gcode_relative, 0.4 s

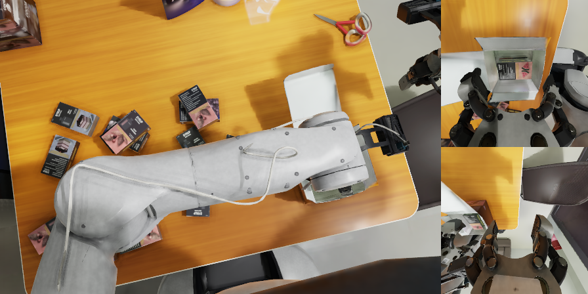R 391 -409 191, -1 0 -100, 7 -100 0, 74. L 273 -234 127, 0 -34 -94, -100 -6 2, 115. Camera 220 19 881, 17 -3 -98, -20 -98 0

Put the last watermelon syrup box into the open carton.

T1 G91 G1 X0.0 Y0.0 Z0.0 A0.0 B0.0 C0.0 S75.6
T2 G91 G1 X19.0 Y85.9 Z41.1 A-0.2 B-0.5 C0.9 S115.1
